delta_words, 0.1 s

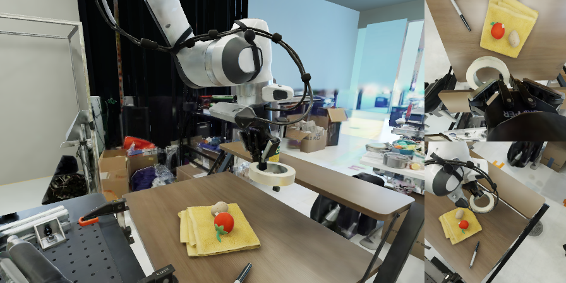R 126 220 601, 12 99 8, -50 0 86, 21. Camera 391, 0 25 97, 100 0 0

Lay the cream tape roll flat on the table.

R left 25 up 11 away 19 tipaway 1 ccw 1 tipright 2 close 21
